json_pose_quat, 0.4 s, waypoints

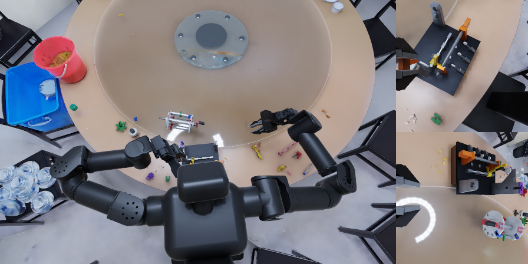R 359 -311 224, 1 65 -76, 100 0 1, 27. L 232 87 260, -1 -31 -95, -46 85 -27, 17. Camera 10 4 1258, 33 -1 -94, -9 -100 -2
{"right": {"position": [0.359, -0.311, 0.224], "rotation": [0.240, -0.663, -0.665, -0.246], "gripper": 0.027}, "left": {"position": [0.232, 0.087, 0.260], "rotation": [0.043, 0.235, -0.960, 0.150], "gripper": 0.017}}

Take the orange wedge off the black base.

{"right": {"rotation": [0.241, -0.664, -0.664, -0.245], "gripper": 0.028}, "left": {"position": [0.250, 0.112, 0.265], "rotation": [0.072, 0.416, -0.868, 0.263], "gripper": 0.000}}
